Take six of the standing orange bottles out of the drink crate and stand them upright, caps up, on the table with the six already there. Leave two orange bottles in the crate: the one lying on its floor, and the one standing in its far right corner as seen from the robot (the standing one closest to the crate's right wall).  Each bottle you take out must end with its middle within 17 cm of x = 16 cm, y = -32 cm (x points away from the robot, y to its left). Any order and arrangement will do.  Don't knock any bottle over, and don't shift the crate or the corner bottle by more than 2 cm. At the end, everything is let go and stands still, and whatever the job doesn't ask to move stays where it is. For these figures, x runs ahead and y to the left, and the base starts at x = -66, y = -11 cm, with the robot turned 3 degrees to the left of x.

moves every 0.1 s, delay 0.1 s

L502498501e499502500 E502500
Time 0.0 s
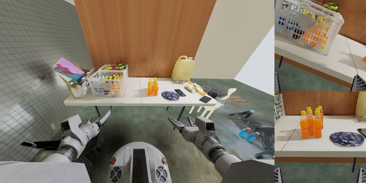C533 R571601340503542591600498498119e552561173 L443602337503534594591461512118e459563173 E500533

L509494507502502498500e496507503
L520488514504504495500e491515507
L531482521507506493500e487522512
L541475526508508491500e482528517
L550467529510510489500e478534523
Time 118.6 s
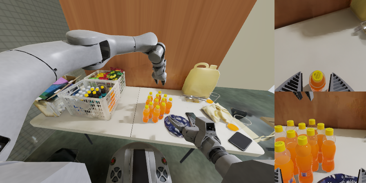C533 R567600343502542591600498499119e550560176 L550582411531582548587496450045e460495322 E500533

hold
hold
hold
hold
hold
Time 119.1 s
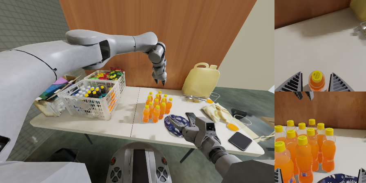C533 R567600343502542591600498499119e550560176 L550582411532582548587496450045e460495322 E500533

hold
hold
hold
hold
hold
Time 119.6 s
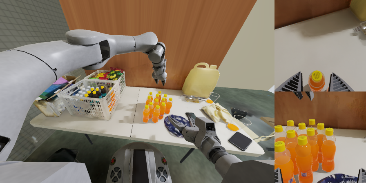C533 R567600343502542591600498499119e550560176 L550582411532582548587496450045e460495322 E500533

hold
hold
hold
hold
hold
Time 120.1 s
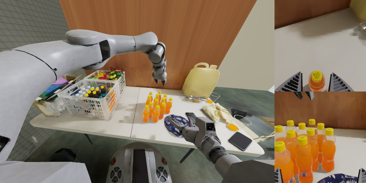C533 R567600343502542591600498499119e550560176 L550582411532582548587496450045e460495322 E500533

done
